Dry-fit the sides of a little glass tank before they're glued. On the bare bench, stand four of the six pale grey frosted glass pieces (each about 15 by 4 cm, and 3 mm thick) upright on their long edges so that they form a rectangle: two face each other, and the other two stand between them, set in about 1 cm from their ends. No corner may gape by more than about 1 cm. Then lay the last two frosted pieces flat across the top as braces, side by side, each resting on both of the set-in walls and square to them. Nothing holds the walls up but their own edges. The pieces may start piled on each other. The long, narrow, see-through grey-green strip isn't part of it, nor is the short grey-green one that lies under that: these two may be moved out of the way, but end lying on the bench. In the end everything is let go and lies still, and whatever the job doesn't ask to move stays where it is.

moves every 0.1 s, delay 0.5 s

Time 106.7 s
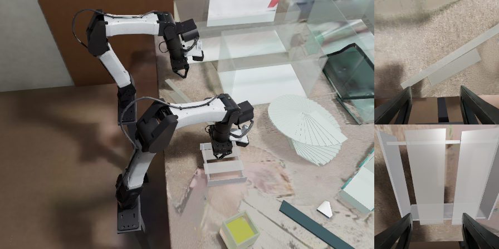C555 R526747395498600497512497401066 L495734483524597501512498401060

R505484500502499495500
R505484500502499495500
R505485500502499495500
R504487500502499496500
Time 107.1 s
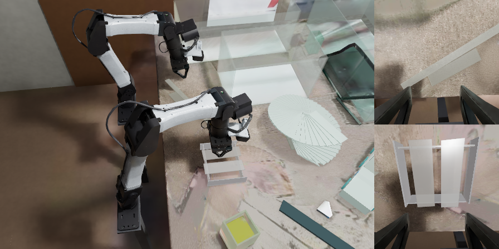C555 R526737392505600498512498401070 L495734483524597501512498401060

R502490500501500497500
R501494500
hold
hold
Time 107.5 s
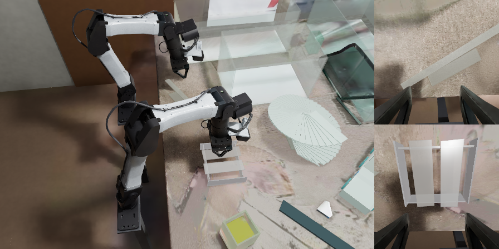C555 R526736392506600499512498401070 L495734483524597501512498401060

hold
hold
hold
hold
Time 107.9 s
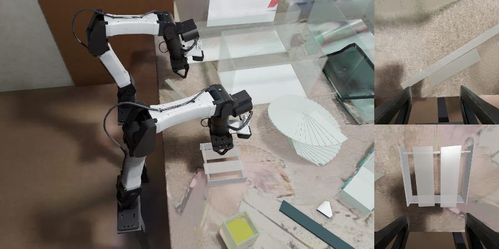C555 R527733392509600500513499401070 L495734483524597501512498401060

hold
hold
hold
hold
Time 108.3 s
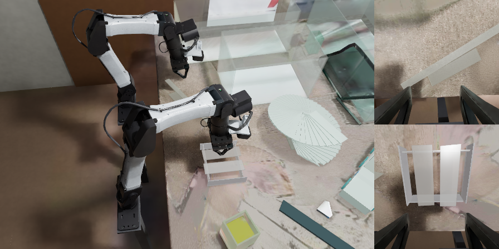C555 R527733392509600500513499401070 L495734483524597501512498401060

hold
hold
hold
hold
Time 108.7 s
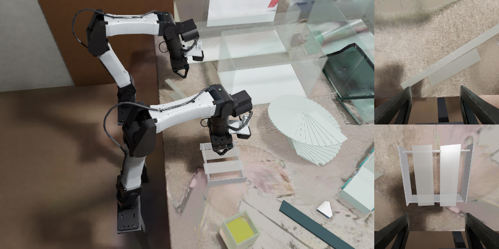C555 R527733392508600500513498401070 L495734483524597501512498401060

done
